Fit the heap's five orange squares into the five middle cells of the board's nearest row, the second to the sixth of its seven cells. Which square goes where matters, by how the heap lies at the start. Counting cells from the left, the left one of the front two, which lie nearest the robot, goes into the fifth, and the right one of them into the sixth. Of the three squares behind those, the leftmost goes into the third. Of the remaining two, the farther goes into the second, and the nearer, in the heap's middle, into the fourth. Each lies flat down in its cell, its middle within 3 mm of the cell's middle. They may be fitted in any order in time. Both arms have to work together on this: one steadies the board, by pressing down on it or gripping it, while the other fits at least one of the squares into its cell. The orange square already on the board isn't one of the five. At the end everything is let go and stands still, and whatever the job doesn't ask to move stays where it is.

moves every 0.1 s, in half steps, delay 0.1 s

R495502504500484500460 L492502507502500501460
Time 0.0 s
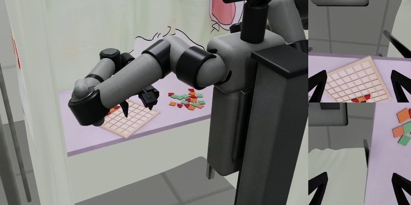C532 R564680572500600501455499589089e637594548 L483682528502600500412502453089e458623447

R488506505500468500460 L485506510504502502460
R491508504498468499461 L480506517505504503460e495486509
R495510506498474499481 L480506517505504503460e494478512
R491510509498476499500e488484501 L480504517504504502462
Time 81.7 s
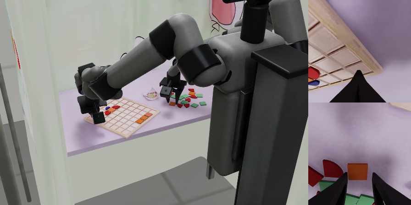C532 R517714598500600500406500535031e586616563 L434713570486593533408500461000e464628485

R505502496500502500492 L500504496
R506500497500502500495 L501504498
R504500497500500500495 L501504498
R509504500501502498495 L500504496
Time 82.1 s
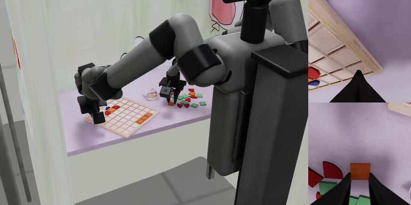C532 R516714597500600500406500534024e586616563 L434713570486593533408500461000e464628485

R509504500499502497505 L500504496
R506504501 L499504497
R504502500 L501504498
R504500500 L500504496
L499504497
R504502502 L499504497
R504502502 L499504497
L500504496
L500504496
L500504496
L501504498
L501504498
L499504497
R501482498 L500504496
R504464497 L500504496
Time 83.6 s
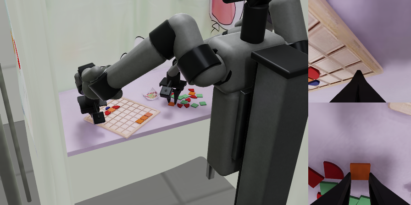C532 R517714597500600500406500535024e587616563 L434713570486593533408500461000e464628485

R483456480504504497500 L500504496
R465458464508508493500 L501504498
R462470453505504494500 L503504499
R450478444505500496500 L499504497
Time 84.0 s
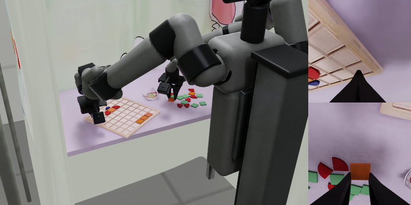C532 R515707594504600503409503541024e587612563 L434713570486593533408500461000e464628485

R452482445505504494500 L500504496
R455488445504504493500 L500504496
R448488439505504496500 L499504497
R448492439505506494500 L501504498
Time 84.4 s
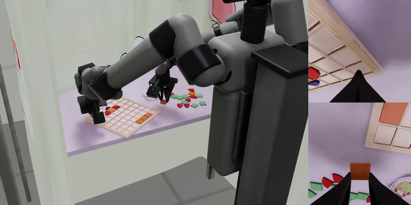C532 R508704586508599505411505545024e582611562 L434713570486593533408500461000e464628485

R454494442504502493500 L500504496
R449496442505502494500 L500504496
R452500445508506493500 L499504497
R456500450505504494500 L501504498
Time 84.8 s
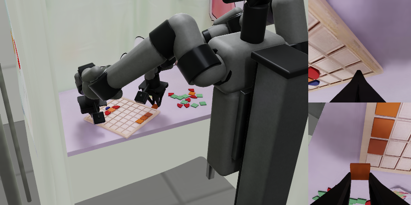C532 R499703574515598510414508551024e571612559 L434713570486593533408500461000e464628485

R450502440503504495500 L500504496
R455506445505506494500 L500504496
R457508444505504494500 L501504498
R462508448505502496500 L501504498
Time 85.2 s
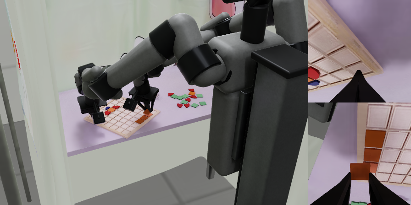C532 R491704565520597512418510556024e560615553 L434713570486593533408500461000e464628485

R469508461504502497500 L499504497
R476510469502502496500 L500504496
R480508474502502496500 L500504496
R485504481 L499504497
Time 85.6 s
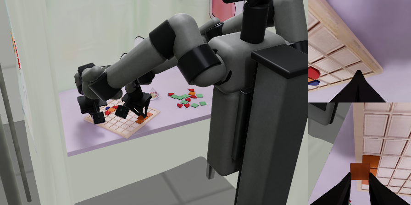C532 R486706559524596514420511559024e552617547 L434713570486593533408500461000e464628485

R489508487 L501504498
R493512496 L500504496
R496514495 L500504496
R490510493 L500504496
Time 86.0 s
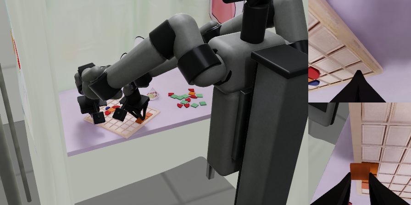C532 R485708557525596514421512560024e550618545 L434713570486593533408500461000e464628485

R486508493 L501504498
R486504493 L501504498
R486502493 L499504497
R486502493 L500504496
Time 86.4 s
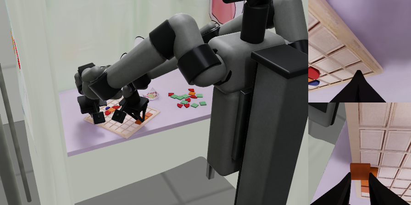C532 R484709557525596514421512560024e549620544 L434713570486593533408500461000e464628485

R488502494 L500504496
R490502493 L499504497
R492500494 L501504498
R493500496 L500504496
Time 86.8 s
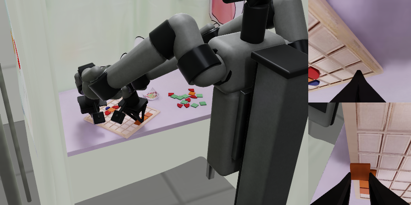C532 R483710557525596514421512560024e548620543 L434713570486593533408500461000e464628485

R493498496 L500504496
R493498496 L499504497
R494498495 L501504498
R496500495 L499504497
R496500498 L500504496
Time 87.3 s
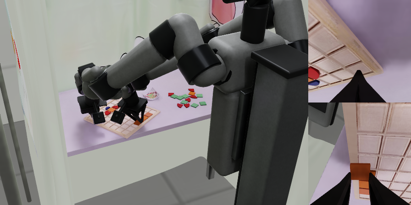C532 R483710556525596514420512559024e548620543 L434713570486593533408500461000e464628485

L498504495
L499504497
L501504498
L500504496
R497500501 L500504496
R495500502 L499504497
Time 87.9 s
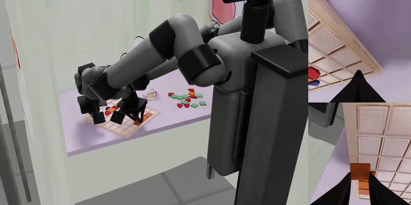C532 R482710556525596514420512559024e548620543 L434713570486593533408500461000e464628485

R493504501 L501504498
R494506499 L500504496
R493506496 L500504496
R492504498 L499504497
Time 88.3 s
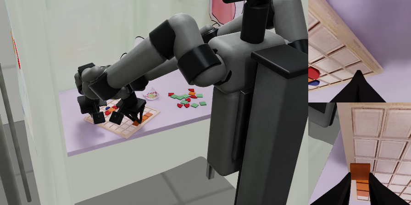C532 R481710556525596514420512559024e547620541 L434713570486593533408500461000e464628485

R489502499 L501504498
R491502500 L500504496
R495500497 L500504496
L499504497
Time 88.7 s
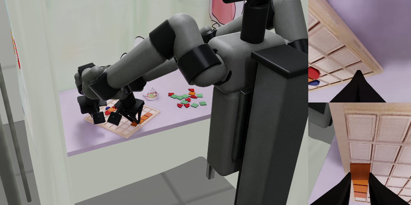C532 R480711556525596514420512559024e545621540 L434713570486593533408500461000e464628485

R497500496500500500514 L503504499
R499500497500500500511 L499504497
R499500497500500500507 L500504496
L500504496
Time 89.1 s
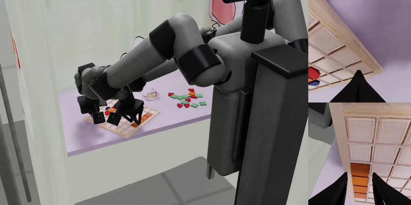C532 R479711556525596514420512559034e545621539 L434713570486593533408500461000e464628485

L500504496
L501504498
R502490501 L503504499
R502480501 L499504497
R499482502 L500504496
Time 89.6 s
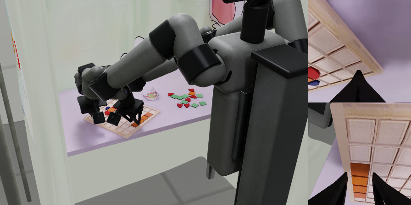C532 R478710555524596515419511558034e545621540 L434713570486593533408500461000e464628485

R505494507 L500504496
R509502505 L500504496
R509502505 L501504498
R509500505 L503504499
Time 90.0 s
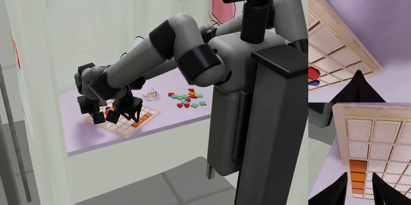C532 R478708555523596515419510557034e545619540 L434713570486593533408500461000e464628485

R505500503 L499504497
L500504496
L500504496
L499504497
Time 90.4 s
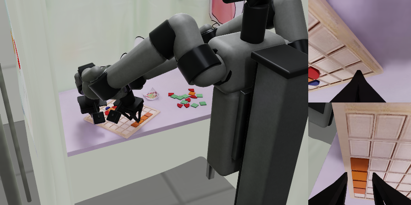C532 R479708556524596515419511558034e546619541 L434713570486593533408500461000e464628485

L501504498
L500504496
L500504496
L499504497
R518498518498498504500 L501504498
R536496535495496506500 L500504496
R553498562497498505500 L500504496
R560500575500498504500 L502504496
R553500562497496505500 L501504498
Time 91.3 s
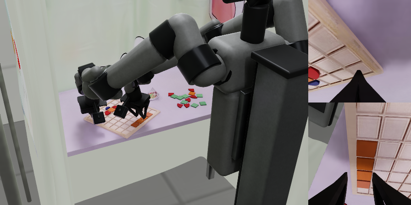C532 R486707562521597512418511557034e554618548 L434713570486593533408500461000e464628485

R546496554496494507500 L501504498
R549496557497494505500 L499504497
R549498557497496505500 L500504496
R549496557499498506500 L500504496
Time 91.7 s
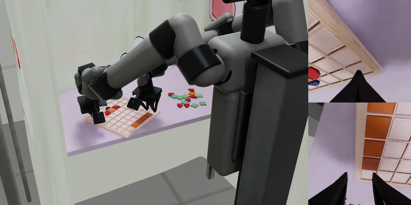C532 R496707573518598510416510554034e565615556 L434713570486593533408500461000e464628485

R550494556496496507500 L499504497
R548494555496494507500 L501504498
R551496558499496506500 L498504495
R550496556497496505500 L500504496
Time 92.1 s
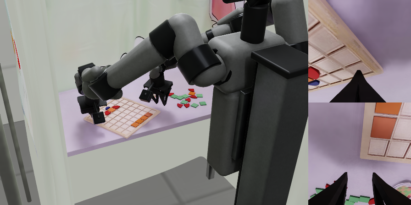C532 R506705583514599508415508552034e576612561 L434713570486593533408500461000e464628485

R546496551496496507500 L499504497
R546494554496496507500 L501504498
R551496554497496505500 L500504496
R549496553497496505500 L500504496
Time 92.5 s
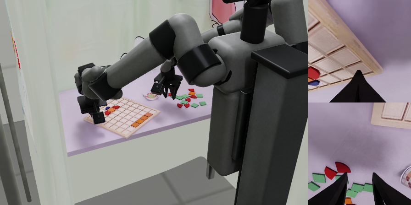C532 R515704593510599505413506549034e585610563 L434713570486593533408500461000e464628485

R550496556497496505500 L501504498
R553496557496496507500 L501504498
R552498556497498505500 L499504497
R554502556497498505500 L499504497
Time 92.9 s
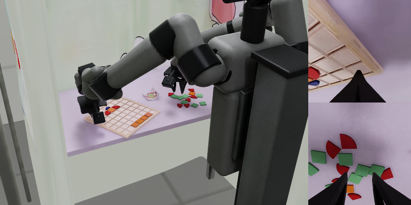C532 R523703602507600503412504546034e591608564 L434713570486593533408500461000e464628485

R552506552496496507500 L500504496
R553508550497496505500 L500504496
R536508530 L500504496
R525510522498498504500 L501504498
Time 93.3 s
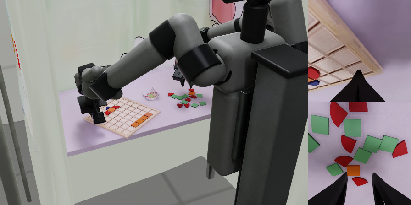C532 R534703614503600501411503546034e595608564 L434713570486593533408500461000e464628485

R522512523497496505500 L501504498
R525512526 L499504497
R522512518499496502500 L500504496
R510508507 L500504496
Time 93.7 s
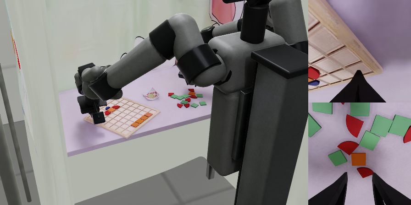C532 R539704618502600500411502545034e596609564 L434713570486593533408500461000e464628485

R502514501 L500504496
R496518498 L501504498
R497522496 L501504498
R496514495 L500504496
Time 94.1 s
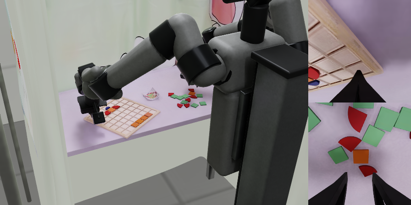C532 R541706620502600500410502544034e595610564 L434713570486593533408500461000e464628485

R496512495 L498504495
R495512497 L501504498
R496514495 L503504499
R496514495 L499504497
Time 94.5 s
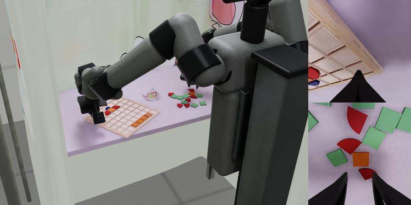C532 R541707620502600500410502544034e595611564 L434713570486593533408500461000e464628485

R495514497 L500504496
R496512498 L500504496
R496508495 L499504497
R496504495 L501504498
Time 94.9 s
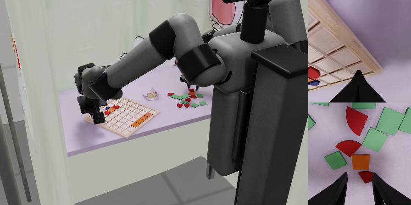C532 R541709620502600500410502544034e594613564 L434713570486593533408500461000e464628485

R497504496 L500504496
R497504496 L500504496
R497504496 L499504497
R499504497 L501504498
L499504497
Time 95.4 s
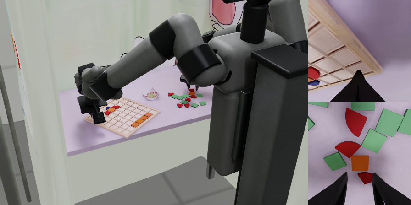C532 R540709619501600500410501544034e594613564 L434713570486593533408500461000e464628485

L500504496
L500504496
L500504496
L501504498
L501504498
L499504497
L500504496
R498502499 L500504496
R496502500 L499504497
R496506500 L501504498
R497510501 L500504496
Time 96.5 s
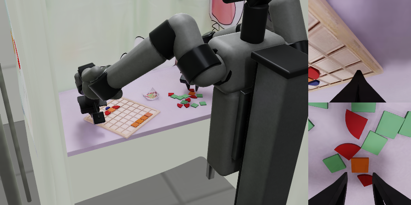C532 R540710619501600500410501543034e593613564 L434713570486593533408500461000e464628485

R498510499 L500504496
R498510499 L499504497
R498508499 L501504498
R498504499 L500504496
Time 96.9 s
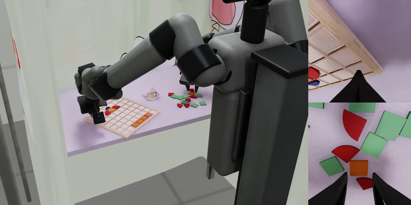C532 R540712619501600500410501543034e592615564 L434713570486593533408500461000e464628485

L500504496
L499504497
L501504498
L500504496
L500504496
L499504497
L501504498
L500504496
L500504496
L500504496
L501504498
L503504499
L501504498
L500504496
R502502501 L500504496
R502504501 L499504497
R500508500 L501504498
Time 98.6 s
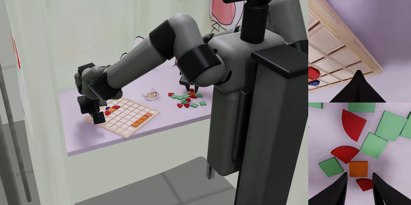C532 R540712620501600500410501544034e592615564 L434713570486593533408500461000e464628485

R499510497 L500504496
R500512496 L500504496
R502510496 L499504497
R502508496500500500484 L501504498
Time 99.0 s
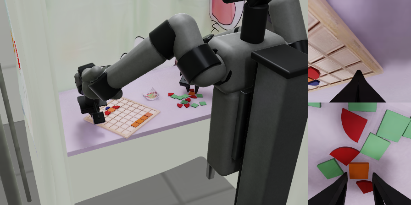C532 R540714620501600500410501543034e591616564 L434713570486593533408500461000e464628485

R501504498500500500484 L500504496
R501504498500500500492 L500504496
R501504498500500500495 L499504497
R501504498500500500495 L501504498
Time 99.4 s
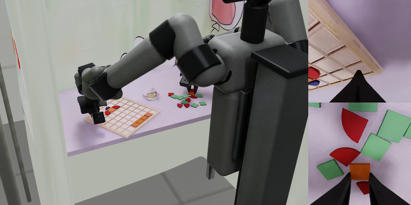C532 R540714620501600500410501543024e591616564 L434713570486593533408500461000e464628485

R501504498500500500495 L500504496
R501502498500500500505 L500504496
L499504497
L501504498
L500504496
L500504496
L499504497
L501504498
L500504496
L500504496
L501504498
L501504498
L500504496
L500504496
L499504497
L501504498
L500504496
R498484499 L500504496
R500466500 L501504498
R484460483502502496500 L501504498
R471456474505506494500 L499504497
R461464459505504494500 L500504496
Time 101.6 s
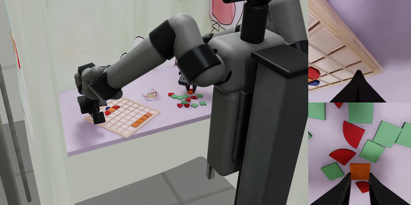C532 R538711617501600500410500544024e594613564 L434713570486593533408500461000e464628485

R457472457505504496500 L500504496
R455474456504504493500 L499504497
R460478456504504493500 L501504498
R449480451503502495500 L500504496
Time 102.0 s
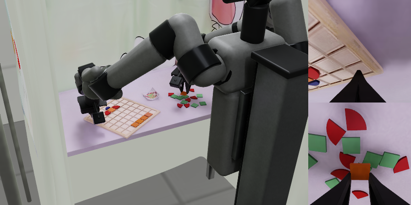C532 R529707607505600503412502547024e593609564 L434713570486593533408500461000e464628485

R446482447503502495500 L500504496
R452484450503504495500 L500504496
R451486447503504495500 L501504498
R451488447504504493500 L501504498
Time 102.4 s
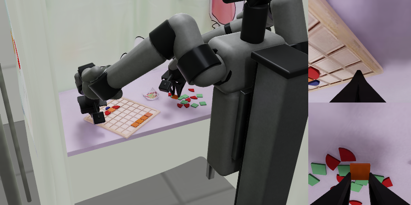C532 R521705597507600505413504549024e589609563 L434713570486593533408500461000e464628485

R451488447503502495500 L501504498
R447488445503502495500 L498504495
R451490447504504493500 L500504496
R452490445503502495500 L499504497
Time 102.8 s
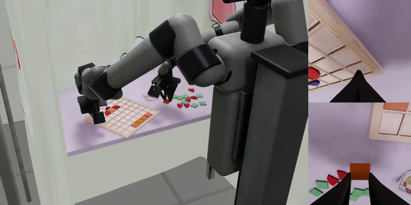C532 R510705586511599508415505552024e581610562 L434713570486593533408500461000e464628485

R450492444503502495500 L501504498
R452494445504504493500 L500504496
R452496445504502493500 L500504496
R454498446503502495500 L500504496
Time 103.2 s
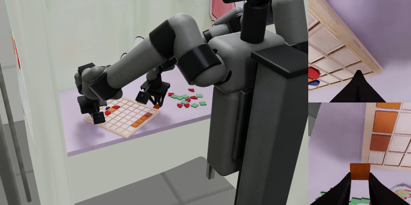C532 R500704575514599510416507554024e571612559 L434713570486593533408500461000e464628485

R455498447503504495500e449518476 L501504498
R455498447502504492500 L503504499
R453502444502504492500 L501504498
R450502444503504495500 L500504496
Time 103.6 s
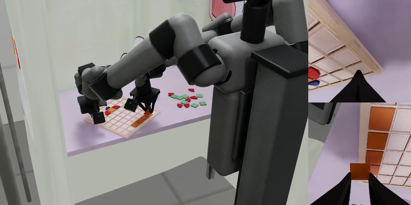C532 R491705565518598511417509556024e561615554 L434713570486593533408500461000e464628485

R455502445503504495500 L500504496
R475498466 L500504496
R480498474 L501504498
R482502479502504496500 L503504499
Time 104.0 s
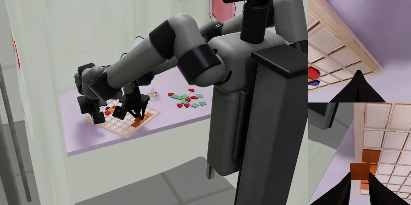C532 R483706555520597512418509557024e552618547 L434713570486593533408500461000e464628485

R483506477503504495500 L499504497
R479500471 L500504496
R485496481499502497500 L499504497
R496504495 L499504497
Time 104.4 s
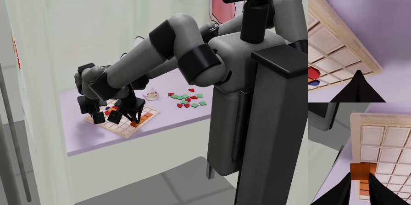C532 R480707551521597513419510558024e548619543 L434713570486593533408500461000e464628485

R501510503 L500504496
R500510500 L500504496
R496506500 L499504497
R492502498 L501504498
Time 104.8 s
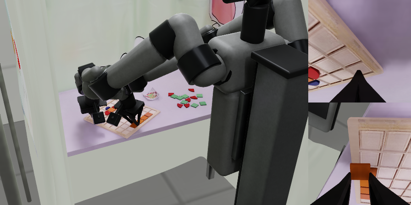C532 R479709551523597513420511560024e546621541 L434713570486593533408500461000e464628485

R492500498 L498504495
R492500498 L500504496
R492500498 L499504497
R494498499 L501504498
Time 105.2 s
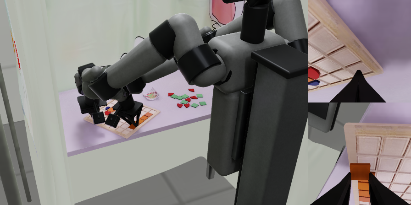C532 R478710551523596513420511559024e545621539 L434713570486593533408500461000e464628485

R496496500 L500504496
R497496501 L500504496
R499496502 L499504497
R499496502 L501504498
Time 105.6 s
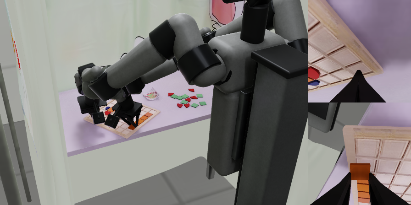C532 R478711550523596513420511559024e544621539 L434713570486593533408500461000e464628485

R499496502 L500504496
R499496502 L500504496
R499496502 L499504497
R497496501 L501504498
L499504497
L500504496
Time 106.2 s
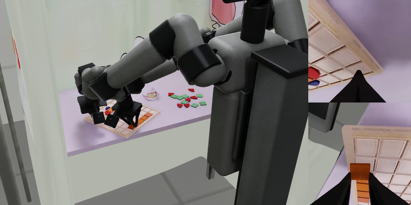C532 R477710550523597513420511559024e544621538 L434713570486593533408500461000e464628485

L500504496
L499504497
L501504498
L500504496
R500504500 L500504496
R498506499 L500504496
R496504498 L501504498
R497502494 L501504498
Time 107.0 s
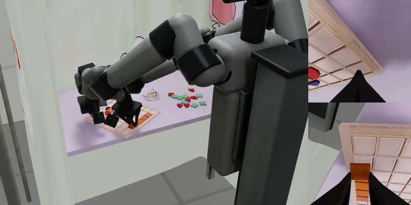C532 R477710551523596513420511559024e544621538 L434713570486593533408500461000e464628485

R497502496 L499504497
L500504496
L500504496
L499504497
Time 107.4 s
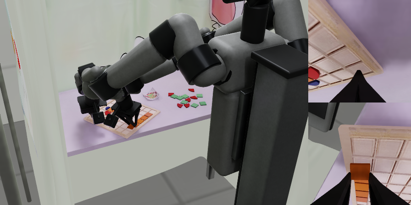C532 R477711551523596513420511559024e543621538 L434713570486593533408500461000e464628485

L501504498
L500504496
L500504496
L499504497
L501504498
L500504496
L500504496
L499504497
R499500497 L503504499
R496502498 L500504496
R494504499 L500504496
R493502496 L501504498
R491500495 L501504498
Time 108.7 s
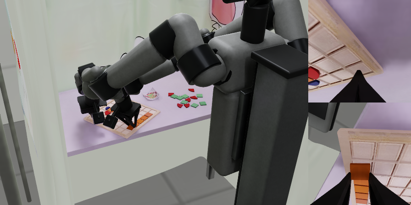C532 R476711551523596513420511559024e543622537 L434713570486593533408500461000e464628485

R493500496 L500504496
R496500498 L500504496
R497500496500498500514 L499504497
R497498496500498500511 L501504498
